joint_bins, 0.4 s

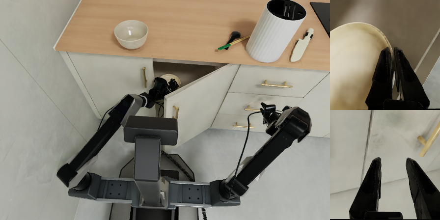R joints -42 125 -39 -52 39 54, 400 -536 -40, 90 7 -42, -40 -22 -89, 32. L joints -35 167 -120 -20 -9 25, 540 -87 -107, 62 -64 -45, -78 -54 -31, 7. Camera -172 -39 797, 53 1 -85, 5 -100 2

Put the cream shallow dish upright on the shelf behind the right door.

122 155 121 105 124 149 77 128 146 96 142 131 127 0
